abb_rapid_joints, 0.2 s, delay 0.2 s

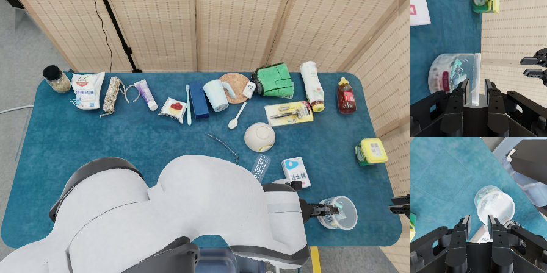R joints -39 5 -7 -130 19 116 29, 350 -528 177, -1 41 -91, -75 60 28, 26. L joints -23 42 -35 -114 -143 147 46, 326 -374 95, 12 -93 -36, 4 -35 93, 24. Camera 236 2 844, 37 3 -93, 10 -100 0
T_ROB_R: MoveAbsJ [-39.4,5.3,-6.6,-130.2,18.8,115.7,28.8], vmax, fine, tool0;
T_ROB_R: g_MoveTo 26.3;
T_ROB_L: MoveAbsJ [-23.1,41.7,-34.5,-114.0,-142.5,147.1,46.4], vmax, fine, tool0;
T_ROB_L: g_MoveTo 24.1;

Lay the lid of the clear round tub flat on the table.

T_ROB_R: g_MoveTo 26.4;
T_ROB_L: MoveAbsJ [-24.7,41.9,-33.8,-113.4,-144.9,147.5,48.2], vmax, fine, tool0;
T_ROB_L: g_MoveTo 23.5;
